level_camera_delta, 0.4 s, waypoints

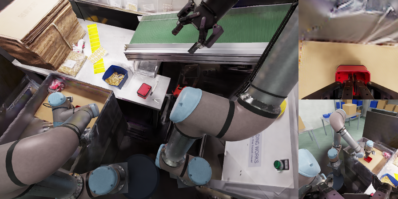R 95 353 372, -63 71 -33, -47 0 89, 88. L -518 970 344, -13 99 4, -95 -14 28, 4. Camera 998, -2 90 44, 100 2 0

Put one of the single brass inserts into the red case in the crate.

R500500500500500500500 L500505500499500500511
